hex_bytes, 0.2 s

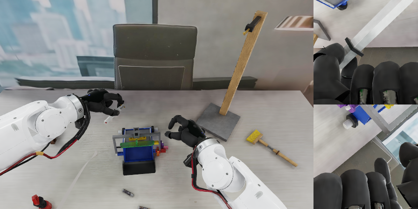R 44 546 395, -94 25 25, -31 -26 -92, 23, tips -17 -131 191, -8 -160 191, -19 -117 104, -8 -115 99, 5 -116 88. L -134 520 466, 77 63 -6, 3 5 100, 9, tips -10 147 195, -8 159 187, -13 122 113, 1 121 103, 13 122 90. Camera 695, 0 73 69, 100 0 0

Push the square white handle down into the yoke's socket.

7AF86E8268D167B8B3BAD8008008008008008008008008008008008008008008006C978C7E27E763D783FFF800800800800800800800800800800800800800800800
